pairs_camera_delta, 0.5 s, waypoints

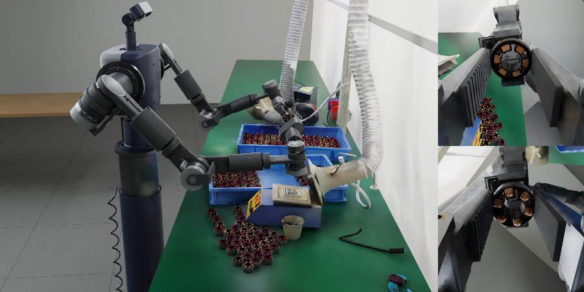R 263 -106 1815, 5 -32 94, -75 61 25, 32. L 263 -114 1840, -1 29 -96, -74 -65 -19, 33. Camera 869, 0 -94 -34

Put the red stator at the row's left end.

R: grip=+13 | L: position x=+0 y=+0 z=+0 rotation rx=+0.0 ry=+0.1 rz=+0.0 grip=-7
